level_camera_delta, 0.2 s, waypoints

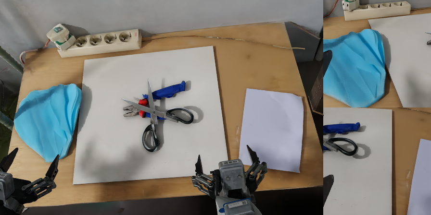R 27 738 278, -9 44 89, 99 -6 14, 101. L -381 714 289, 20 26 95, 98 0 -20, 101. Camera 849, -12 88 47, 99 14 0

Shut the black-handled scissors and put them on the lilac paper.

R470499522486492494500
